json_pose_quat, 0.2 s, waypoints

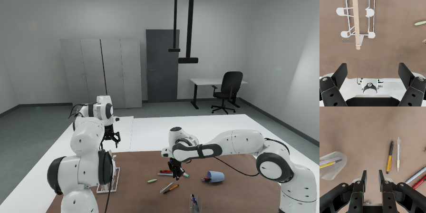R 416 13 164, -5 -4 -100, 83 55 -7, 26. L 513 436 337, -15 -3 -99, 5 -100 3, 88. Camera -411 180 976, 93 -7 -36, -7 -100 0
{"right": {"position": [0.416, 0.013, 0.164], "rotation": [0.015, -0.475, -0.879, 0.029], "gripper": 0.026}, "left": {"position": [0.513, 0.436, 0.337], "rotation": [0.016, 0.997, 0.025, -0.076], "gripper": 0.088}}

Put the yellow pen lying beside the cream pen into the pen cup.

{"right": {"position": [0.442, 0.042, 0.139], "rotation": [-0.098, -0.486, -0.865, 0.081]}}
